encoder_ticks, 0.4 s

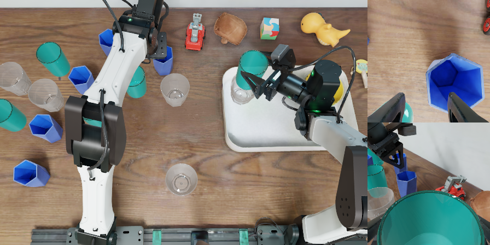R joints -2 99 45 38 -51 -12, 432 -138 198, 64 75 -18, 76 -65 -1, 73. L joints -15 129 114 -52 -5 -14, 522 138 125, 40 -1 -92, 2 -100 1, 38. Camera 35 51 906, 32 -1 -95, -1 -100 1
2026,3177,2561,2478,1464,1912,73,1879,3516,3345,1456,1994,1891,38

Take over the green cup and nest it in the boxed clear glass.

2026,3302,2513,2657,1464,1914,60,1868,3540,3307,1516,1964,1824,38
